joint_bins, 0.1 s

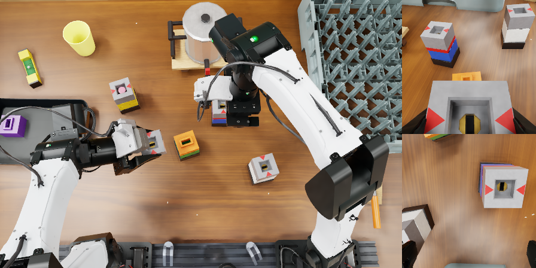R joints 29 114 110 -85 -1 -62, 326 -57 183, -1 4 -100, 100 1 -1, 91. L joints 10 73 41 -42 59 76, 245 138 159, 26 -83 -49, -96 -26 -6, 52. Camera 33 24 898, 30 0 -95, -1 -100 -1

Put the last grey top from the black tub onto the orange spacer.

128 128 128 128 128 128 249 118 128 124 146 124 111 115
